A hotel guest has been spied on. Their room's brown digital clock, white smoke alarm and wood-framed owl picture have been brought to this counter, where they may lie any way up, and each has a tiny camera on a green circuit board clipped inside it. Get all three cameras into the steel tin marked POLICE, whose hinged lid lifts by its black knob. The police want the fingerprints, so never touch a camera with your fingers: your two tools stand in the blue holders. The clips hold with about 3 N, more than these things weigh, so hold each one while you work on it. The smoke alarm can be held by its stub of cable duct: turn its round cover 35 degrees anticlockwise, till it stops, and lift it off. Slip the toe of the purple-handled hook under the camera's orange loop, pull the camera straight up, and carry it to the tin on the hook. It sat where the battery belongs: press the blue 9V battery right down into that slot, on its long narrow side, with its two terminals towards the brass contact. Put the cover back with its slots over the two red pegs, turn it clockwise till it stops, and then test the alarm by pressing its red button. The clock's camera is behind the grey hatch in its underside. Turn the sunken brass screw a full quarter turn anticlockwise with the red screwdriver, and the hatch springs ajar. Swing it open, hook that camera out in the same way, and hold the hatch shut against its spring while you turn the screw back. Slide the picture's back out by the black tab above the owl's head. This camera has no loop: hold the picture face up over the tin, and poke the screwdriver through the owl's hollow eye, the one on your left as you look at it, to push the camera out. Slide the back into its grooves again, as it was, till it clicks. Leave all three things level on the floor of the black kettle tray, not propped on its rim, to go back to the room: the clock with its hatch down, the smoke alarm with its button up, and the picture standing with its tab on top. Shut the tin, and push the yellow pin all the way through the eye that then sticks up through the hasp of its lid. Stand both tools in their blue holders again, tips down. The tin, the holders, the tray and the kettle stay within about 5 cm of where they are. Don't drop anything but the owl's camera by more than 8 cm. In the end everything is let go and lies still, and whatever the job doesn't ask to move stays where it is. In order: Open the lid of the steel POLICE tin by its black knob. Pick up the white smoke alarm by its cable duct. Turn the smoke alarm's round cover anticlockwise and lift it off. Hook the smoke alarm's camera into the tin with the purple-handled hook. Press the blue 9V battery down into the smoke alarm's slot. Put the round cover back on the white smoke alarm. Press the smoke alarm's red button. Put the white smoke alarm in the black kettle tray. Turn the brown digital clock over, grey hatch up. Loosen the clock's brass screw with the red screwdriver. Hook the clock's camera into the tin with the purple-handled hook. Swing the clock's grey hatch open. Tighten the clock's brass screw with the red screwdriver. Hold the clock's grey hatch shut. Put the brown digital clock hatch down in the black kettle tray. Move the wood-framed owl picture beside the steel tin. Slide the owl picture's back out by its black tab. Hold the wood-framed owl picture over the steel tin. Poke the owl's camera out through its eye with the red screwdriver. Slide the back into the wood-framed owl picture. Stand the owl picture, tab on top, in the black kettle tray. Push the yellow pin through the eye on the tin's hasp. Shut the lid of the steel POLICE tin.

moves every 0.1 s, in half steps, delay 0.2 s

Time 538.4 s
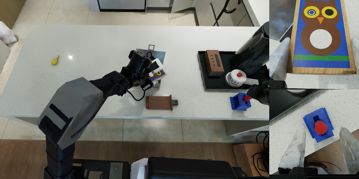C565 R627649315524588541586500448044 L518647338546572551552524418076

R498526498
R498522500
R498524498
R498518498
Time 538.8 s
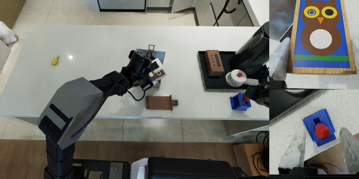C565 R627653316525588541585501448044 L518647338546572551552524418076

R498514498
R498514498
R498518498
R498520498
